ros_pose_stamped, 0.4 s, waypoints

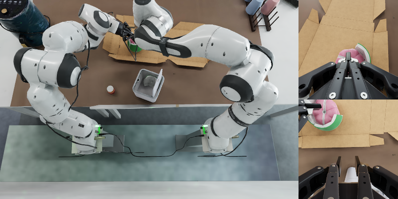R 421 38 194, 2 1 -100, -15 -99 -1, 29. L 544 103 109, 5 -71 -71, -100 -7 0, 0. Camera -156 16 1131, 27 0 -96, -1 -100 0
right_pose: {position: {x: 0.4206, y: 0.0379, z: 0.1942}, orientation: {x: -0.997, y: 0.076, z: -0.007, w: 0.006}}
right_gripper: {position: 0.0293}
left_pose: {position: {x: 0.5437, y: 0.1030, z: 0.1091}, orientation: {x: 0.675, y: -0.631, z: 0.279, w: 0.262}}
left_gripper: {position: 0.0000}

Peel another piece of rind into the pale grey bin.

right_pose: {position: {x: 0.4768, y: 0.0740, z: 0.1948}, orientation: {x: -0.947, y: 0.323, z: 0.004, w: 0.000}}
right_gripper: {position: 0.0295}
left_pose: {position: {x: 0.5435, y: 0.1029, z: 0.1090}, orientation: {x: 0.674, y: -0.631, z: 0.279, w: 0.263}}
